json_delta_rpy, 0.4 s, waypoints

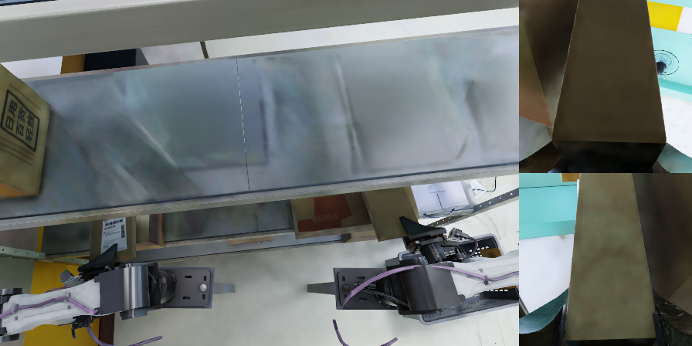R 193 -408 -298, 95 20 -24, -22 -13 -97, 35. L 110 496 -318, 92 17 -36, 36 6 93, 29. Camera -2 8 696, 34 3 -94, 0 -100 -3

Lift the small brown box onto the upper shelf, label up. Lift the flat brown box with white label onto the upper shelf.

{"right": {"position": {"x": -2.3, "y": -13.3, "z": 6.2}, "rotation": {"roll": -1.0, "pitch": 1.2, "yaw": -0.2}, "grip": 0.00}, "left": {"position": {"x": -5.0, "y": 7.0, "z": 16.0}, "rotation": {"roll": -0.5, "pitch": -1.0, "yaw": 0.7}, "grip": 0.00}}
